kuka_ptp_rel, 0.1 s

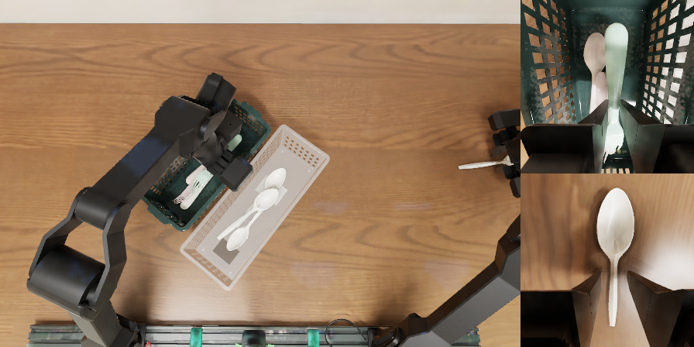R joints -35 141 118 -63 4 46, 392 -546 17, 2 -9 -100, -99 -15 0, 30. L joints -22 117 88 -56 2 16, 368 98 56, 5 -5 -100, -62 -79 1, 11. Camera 150 -6 753, 27 1 -96, 2 -100 0

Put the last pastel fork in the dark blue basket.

R: PTP_REL {A1 0.05, A2 0.05, A3 -0.16, A4 0.21, A5 0.09, A6 0.10}
R: GRIP(26.6)
L: PTP_REL {A1 -0.02, A2 0.17, A3 -0.23, A4 0.39, A5 -0.01, A6 -0.04}
L: GRIP(0.0)
